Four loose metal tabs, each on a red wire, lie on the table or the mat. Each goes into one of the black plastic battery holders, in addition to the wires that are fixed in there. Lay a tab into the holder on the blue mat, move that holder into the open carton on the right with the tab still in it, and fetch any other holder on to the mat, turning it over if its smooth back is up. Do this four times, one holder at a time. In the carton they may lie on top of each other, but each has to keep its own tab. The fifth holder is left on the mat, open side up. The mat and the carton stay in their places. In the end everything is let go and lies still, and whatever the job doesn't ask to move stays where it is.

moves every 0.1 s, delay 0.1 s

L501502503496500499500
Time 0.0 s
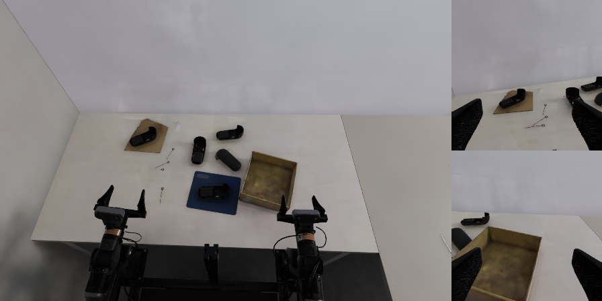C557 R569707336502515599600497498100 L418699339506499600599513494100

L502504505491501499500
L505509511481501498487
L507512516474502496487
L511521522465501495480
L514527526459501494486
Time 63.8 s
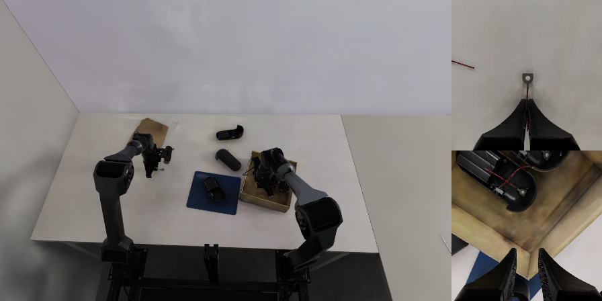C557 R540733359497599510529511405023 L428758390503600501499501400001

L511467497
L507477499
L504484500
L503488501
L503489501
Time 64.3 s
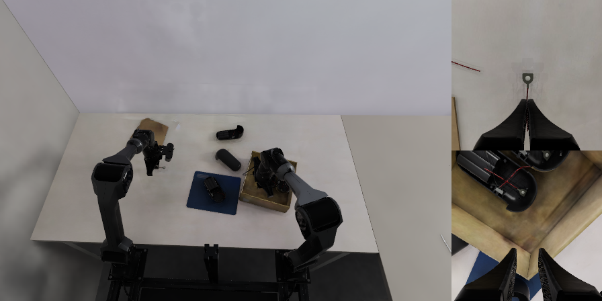C557 R540733359497599510529511405023 L430753389504600501499501400001

L502489502
L502489501
L502491501
L502495501
L501498500
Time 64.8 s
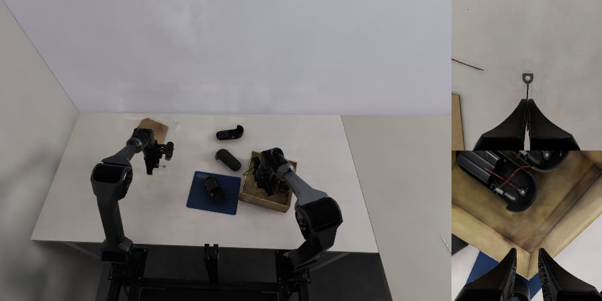C557 R540733359497599510529511405023 L431750389504600502499502400001

hold
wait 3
L507500497500503500500
L513499494499506501500
L529498487499513501500
L540498480498519501500
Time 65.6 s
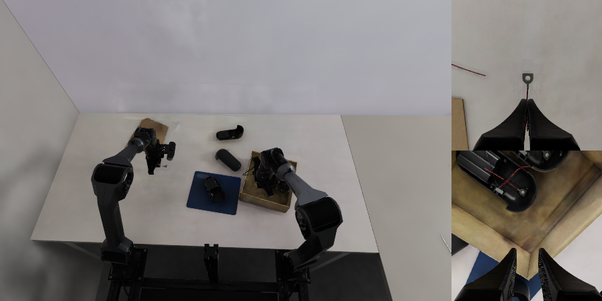C557 R540733359497599510529511405023 L435749388503600502493503400001

L554497473497526502500
L562496469497531502500
L566496466498534502500
L567496465499535502500
L567496465500535502500
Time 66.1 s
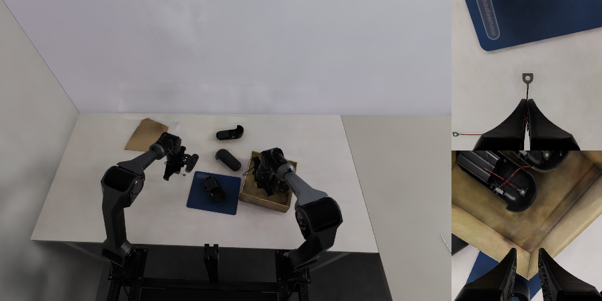C557 R540733359497599510529511405023 L462747375501600500453501412001

L567496467500534502500
L563495471502531501500
L558497474502528500500
L549501477501524501500
L543503480501521501500
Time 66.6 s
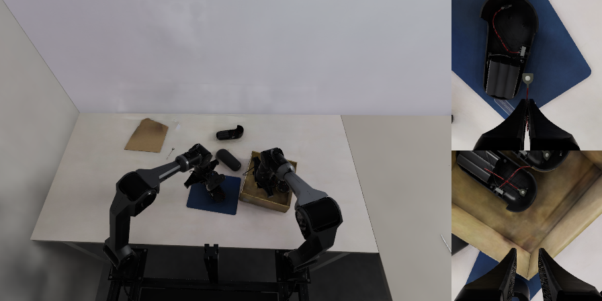C557 R540733359497599510529511405023 L488743361502600503421503439001

L533513484501516501500
L527521488501513501500
L516526494500508501500
L509527499500505501500
L504523502
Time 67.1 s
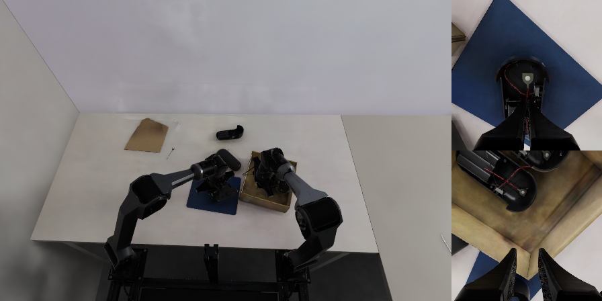C557 R540733359497599510529511405023 L497749355500600502412502453001

L502520502
L501515500
L500511500
L500509499
L500508499
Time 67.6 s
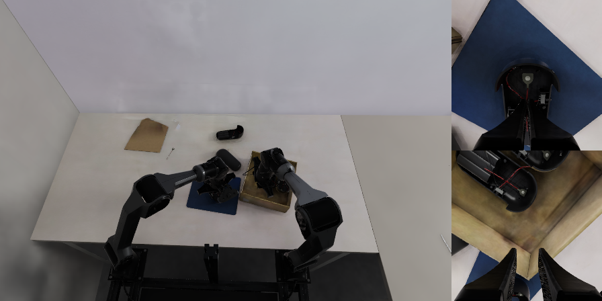C557 R540733359497599510529511405023 L498752356501600503412502453001

L500508499
L500508499
L499507500
L499504500
hold
hold
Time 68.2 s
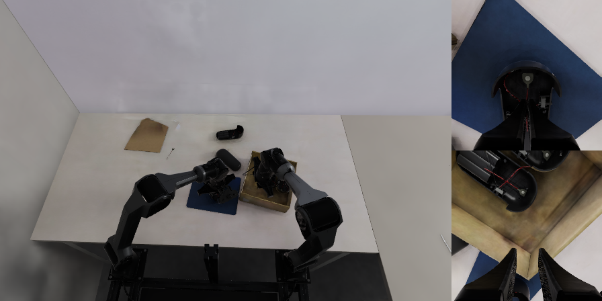C557 R540733359497599510529511405023 L498754355500600503411501454001

hold
L500500500500500500514
L500500500500500500508
L500500500500500500509
L500500500500500500505
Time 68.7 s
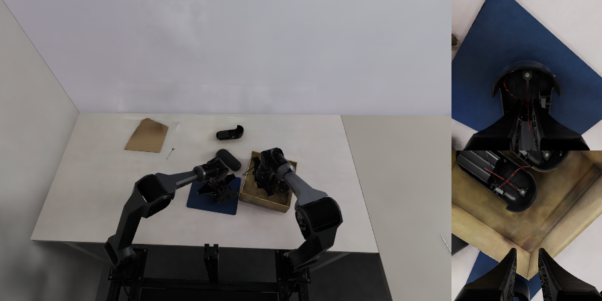C557 R540733359497599510529511405023 L498754356500600503411502454010

L499492501500499500500
L499485501
L490481510500488499500
L482478518500477499500
L472483528500465498500
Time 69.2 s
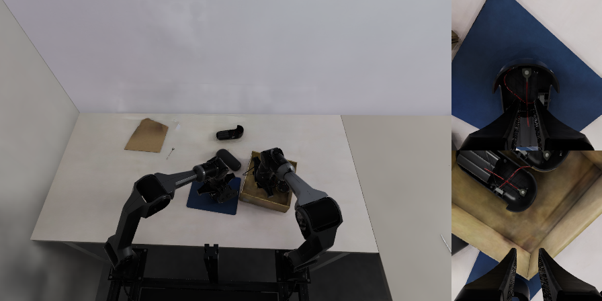C557 R540733359497599510529511405023 L496751358500600503415501448014

L467489532500459498500
L464494534500455497500
L464495534500453497500
R491501497499497499500 L465496535500451496500
R482503495498493499500 L465497535500451496500
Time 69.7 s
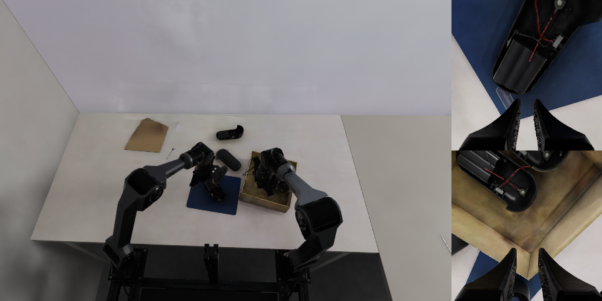C557 R539733358496599510530511405023 L481750375499600505459504409014

R463506489496486497500 L465500535500451496500
R450511484494480496500 L464502535500452496500
R441514480494477495500 L464502535501452495500
R440515480495476495500 L464501535501452495500
R445516482496479495500 L465501537502451494505
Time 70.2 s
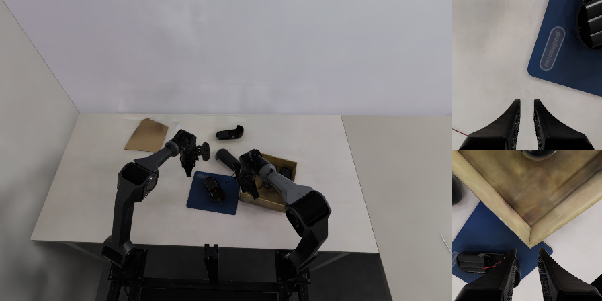C557 R518736354497600504555505417023 L463751392499600506524506403014

R451516484497481495500 L465501538503451494505
R467519488497487496500 L464501538503452493500
R481521492498492496500 L464501539504453493500
R494515497499496497500 L468500537504457493500
R498509500 L472499534505461493500
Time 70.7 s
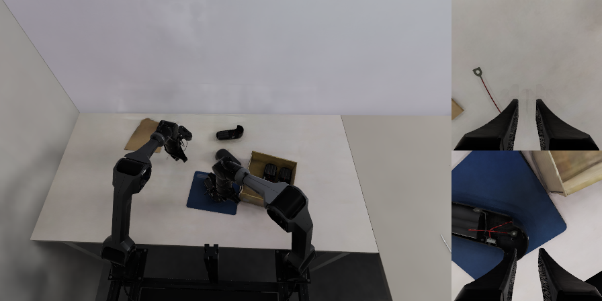C557 R504742348502600500569499428023 L445753408499600509578507438019

R500505502 L481498526504471494500
R500504503 L488498519503479495500
R500504503 L495497512503488496500
R500504502 L501496507502494497500
R500503502 L503495505502497497500
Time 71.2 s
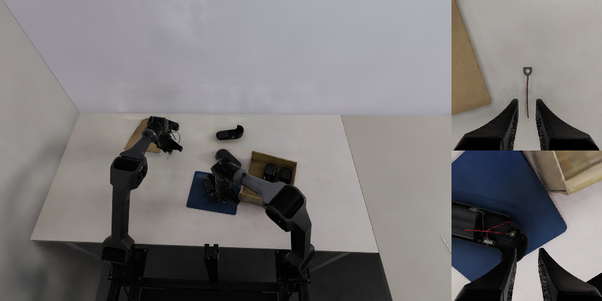C557 R504743349502600501570499428023 L437754414499599512592505461019

L503495505502497498500
L503495504502498498500
L503495504502498498500
L503496504
L502496503
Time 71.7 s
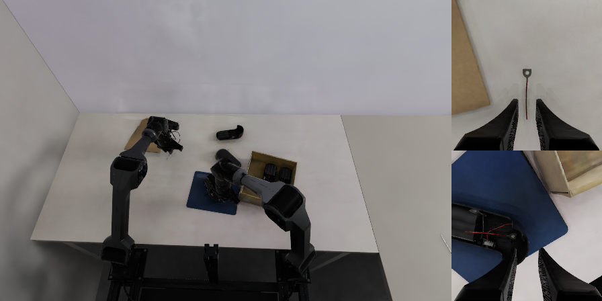C557 R504743349502600501570499429023 L437754415501599513592504462019

L501497502
hold
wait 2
R500509501
R501517503500498500500
R501523502
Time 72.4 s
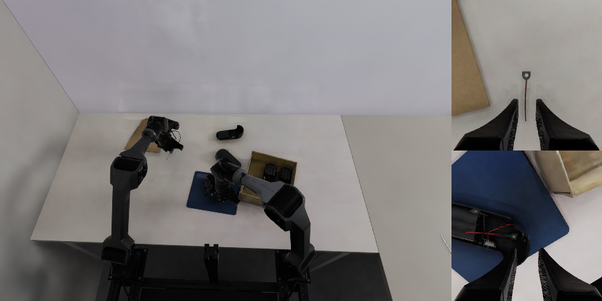C557 R503745350502600502570500429023 L438754415501599513593504463019

R503525500
R504518498499500499488
R505510498499500499488
R505505498499500499494
R504503498
